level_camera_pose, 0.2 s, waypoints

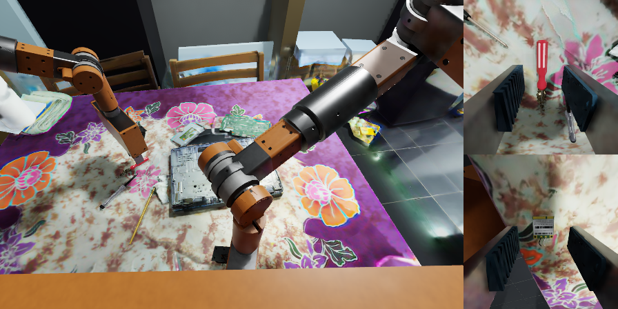R 20 508 108, -1 100 -1, 19 1 98, 46. L -283 504 411, 0 100 0, 70 0 -71, 34. Base. Head 0 52. Camera 552, 0 77 63, 100 0 0
R505627277499600499519501598046 L429626353500600500570500429034 B500500500 E500500

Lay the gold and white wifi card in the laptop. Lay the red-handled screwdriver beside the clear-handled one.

R505628277499600499519501598045 L429628353500600500570500429033
